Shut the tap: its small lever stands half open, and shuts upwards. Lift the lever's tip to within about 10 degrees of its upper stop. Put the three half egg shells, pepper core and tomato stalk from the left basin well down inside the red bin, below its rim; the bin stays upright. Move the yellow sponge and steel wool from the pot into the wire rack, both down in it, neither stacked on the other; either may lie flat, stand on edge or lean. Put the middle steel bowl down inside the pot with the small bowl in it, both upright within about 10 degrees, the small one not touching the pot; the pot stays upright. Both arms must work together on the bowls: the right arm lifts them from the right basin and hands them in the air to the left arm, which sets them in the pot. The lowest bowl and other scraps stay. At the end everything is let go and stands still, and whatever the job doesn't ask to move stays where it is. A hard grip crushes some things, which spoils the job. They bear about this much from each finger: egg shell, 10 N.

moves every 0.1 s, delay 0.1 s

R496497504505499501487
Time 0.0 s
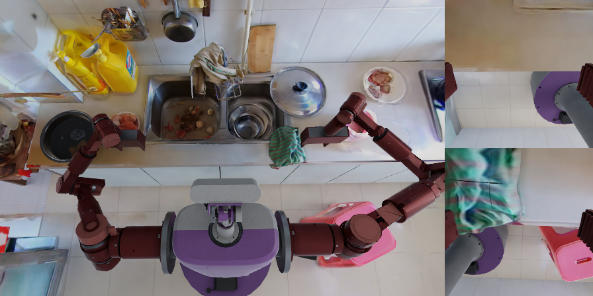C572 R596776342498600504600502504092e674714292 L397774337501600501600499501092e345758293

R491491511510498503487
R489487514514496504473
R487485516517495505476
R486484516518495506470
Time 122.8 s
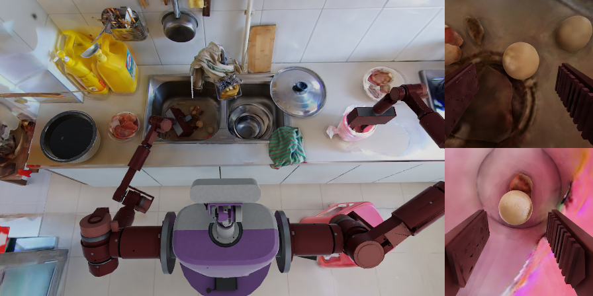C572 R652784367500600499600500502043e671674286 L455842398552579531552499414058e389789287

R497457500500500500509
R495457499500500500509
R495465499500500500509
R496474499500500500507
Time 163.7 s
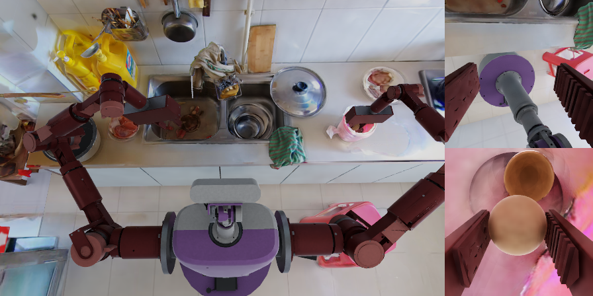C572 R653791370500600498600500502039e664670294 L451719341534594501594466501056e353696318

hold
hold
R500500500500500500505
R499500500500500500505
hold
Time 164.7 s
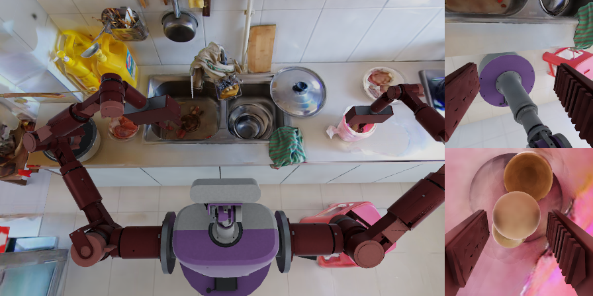C572 R653790371500600498600500502043e665669293 L451719341534594501594466501056e353696318

R500460501
R500450500
R495447499
R490448498
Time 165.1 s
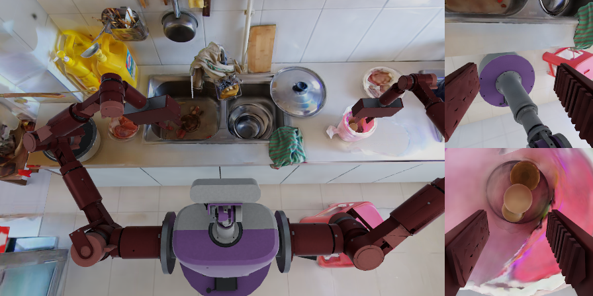C572 R653772371500600499600500502043e664663289 L451719341534594501594466501056e353696318

R475457503501500501500
R462466507501500503500
R457469508500499503494
R457470508500500503494
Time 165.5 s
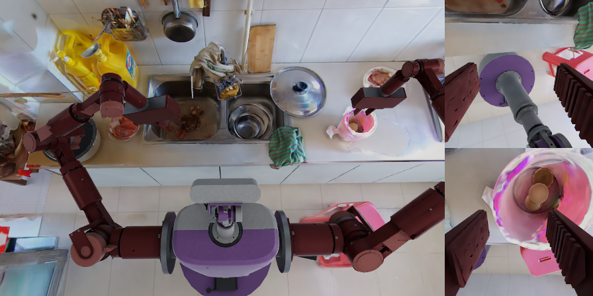C572 R641755372497600499600503502042e660656287 L451719341534594501594466501056e353696318

R457470508500500503495
R457470508500499503500
R457470508501499503494
R457471508501500502495
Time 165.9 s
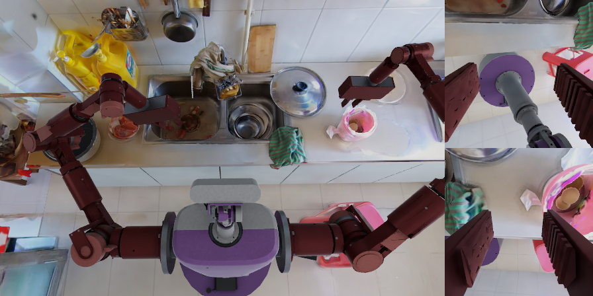C572 R622742375493600499600507502035e653651291 L451719341534594501594466501056e353696318

R465476506500500502500
R472481505
R485490503
R497498501
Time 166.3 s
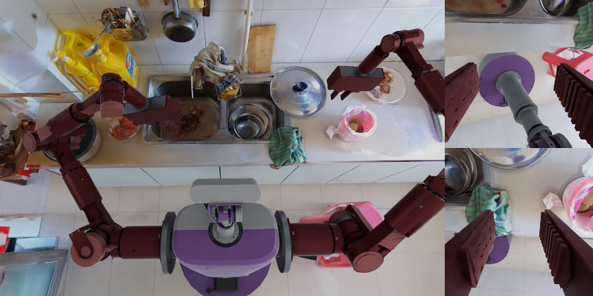C572 R608732377490600499600510502033e647647294 L451719341534594501594466501056e353696318

hold
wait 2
R496508504e498502505
R485530515500501498500e489508521
R470558527500502496500e478517539
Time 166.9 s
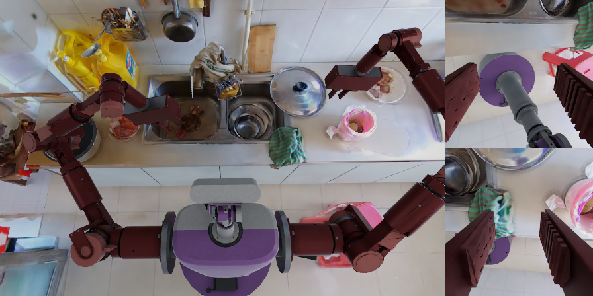C572 R607733378490600500599510502033e646647294 L451719341534594501594466501056e353696318

R454583531500501496500e468528553
R440601526e462540558
R430611515e458550557
R425611501499498501500e458555550
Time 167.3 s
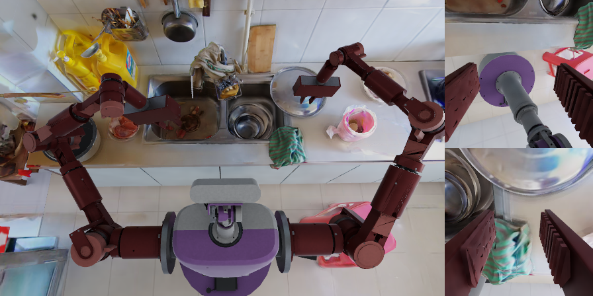C572 R585772391495600501600505499033e631661317 L451719341534594501594466501056e353696318

R427600489499497504500e462555539
R439578483499498504500e470546527
R462547485498499503500e481529515
R485517493e493511505
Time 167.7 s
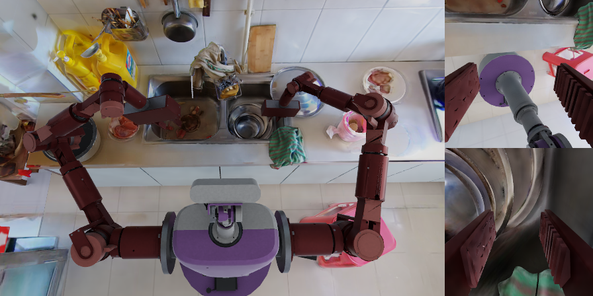C572 R557809386491600499600509501033e617681332 L451719341534594501594466501056e353696318

R498503499
hold
hold
hold
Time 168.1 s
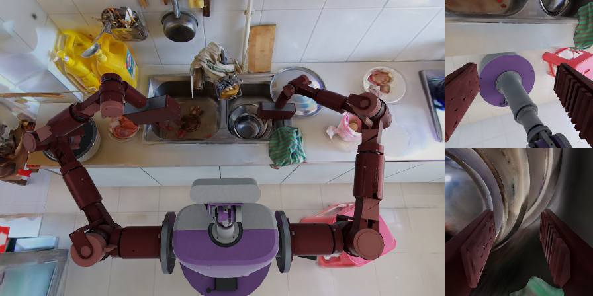C572 R555812386489599499599511502033e613685334 L451719341534594501594466501056e353696318

hold
R489514501e489510505
R466541501e468530514
R460546497e464535514
R479523496e482518506
R495505499
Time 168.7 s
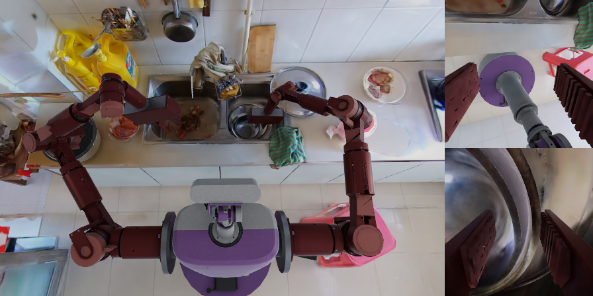C572 R544825385489599498599511502033e605693337 L451719341534594501594466501056e353696318

hold
hold
hold
hold
R500500500500500500468
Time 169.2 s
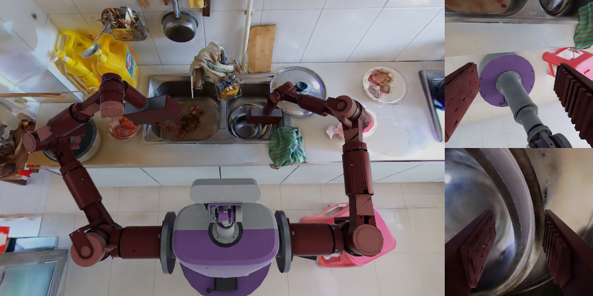C572 R543825385490599498599510502033e604694337 L451719341534594501594466501056e353696318

R500500500500500500468
R500500500500500500490
R501500500500500500493
R500500500500500500493
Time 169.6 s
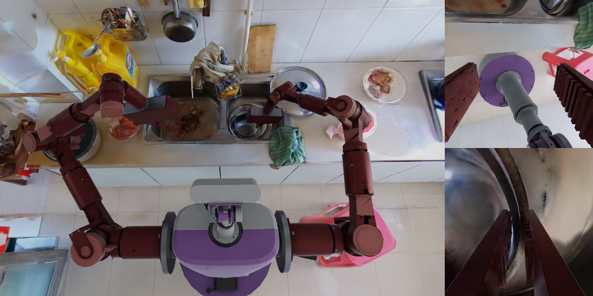C572 R543825386489599499599511502009e604694337 L451719341534594501594466501056e353696318

R500500500500500499493
hold
hold
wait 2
R501487500
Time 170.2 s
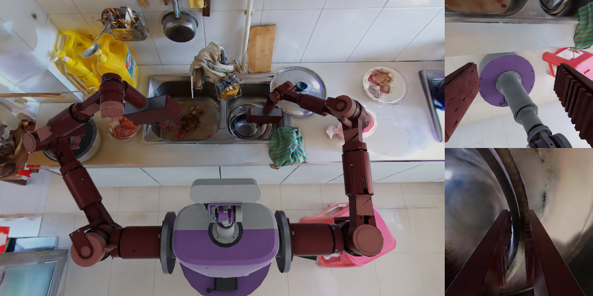C572 R543825386490599499599510502009e604693337 L451719341534594501594466501056e353696318

R501473500
R500458500
R500448501
R499445501
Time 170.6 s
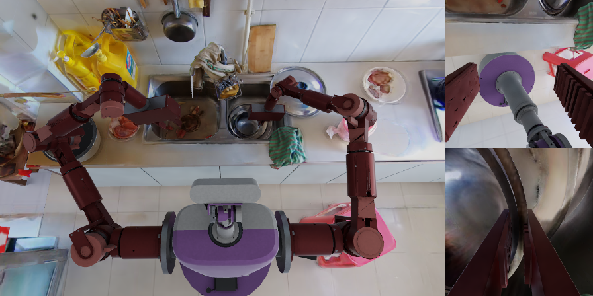C572 R544815385491600498600509502007e605687336 L451719341534594501594466501056e353696318

R499445500
R493447492501500501495
R488450485501500502495
R481458476500499503495
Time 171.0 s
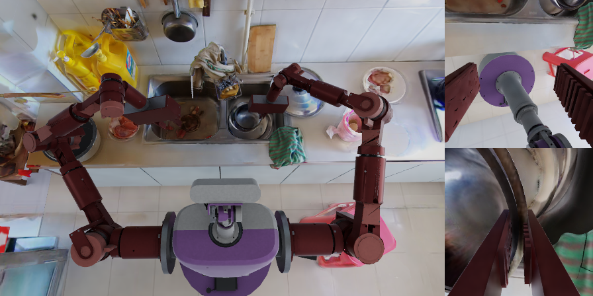C572 R542789383490599499599510502007e608670330 L451719341534594501594466501056e353696318

R475465469
R473468466500500502495
R472469466501500503495
R470469467501499503495
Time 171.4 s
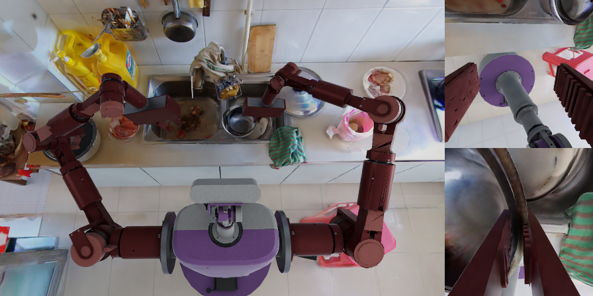C572 R532774369486599499599514501007e608659324 L451719341534594501594466501056e353696318

R468469469500499503495
R466469472
R465469474500500502495
R462469475501499503495
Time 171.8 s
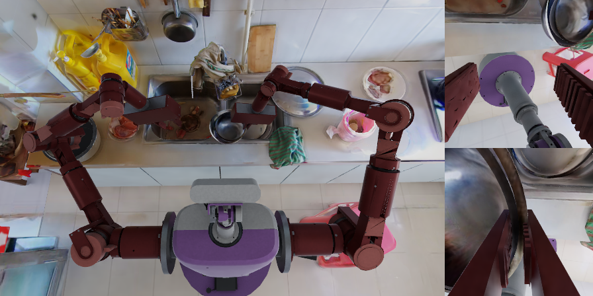C572 R518761356483598499598517501007e604649318 L451719341534594501594466501056e353696318

R461468478
R461468479500500502495
R460469480
R467475484500499502495
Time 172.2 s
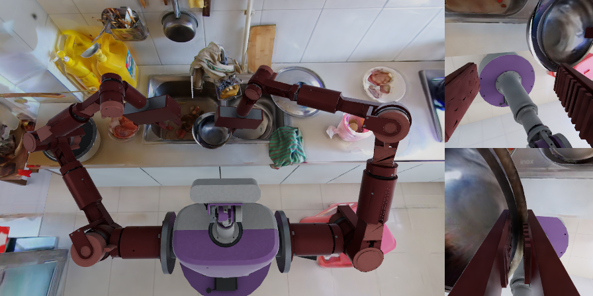C572 R502747346480598499598520501007e596643313 L451719341534594501594466501056e353696318

R474480486
R487489493
R496497498
hold
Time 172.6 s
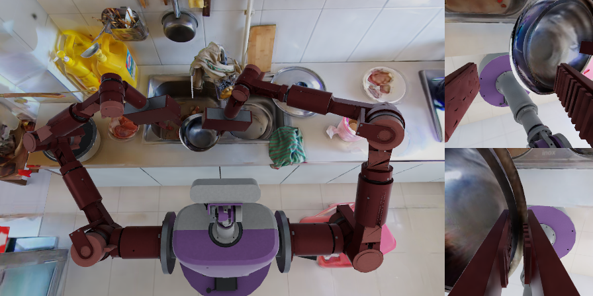C572 R492740341478598499598522502007e590641311 L451719341534594501594466501056e353697318

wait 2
L508523502e501512502
L525567501e503533505
L528574496e504537505
L512537495e502519502
